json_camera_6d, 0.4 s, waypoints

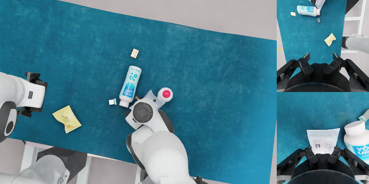R 44 68 1176, 9 0 100, -70 -71 6, 69. L -353 13 896, 1 8 100, -18 98 -8, 85. Camera 1198, 0 -9 -100
{"right": {"position": [0.044, 0.068, 1.176], "rotation": [-0.708, 0.703, 0.064, -0.701, -0.711, 0.062], "gripper": 0.069}, "left": {"position": [-0.353, 0.013, 0.896], "rotation": [0.983, 0.182, -0.024, -0.183, 0.980, -0.076], "gripper": 0.085}}

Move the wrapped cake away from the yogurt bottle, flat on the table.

{"right": {"position": [0.035, 0.080, 1.139], "rotation": [-0.707, 0.704, 0.064, -0.701, -0.710, 0.072], "gripper": 0.030}, "left": {"position": [-0.353, 0.013, 0.896], "rotation": [0.983, 0.181, -0.024, -0.183, 0.980, -0.076], "gripper": 0.085}}
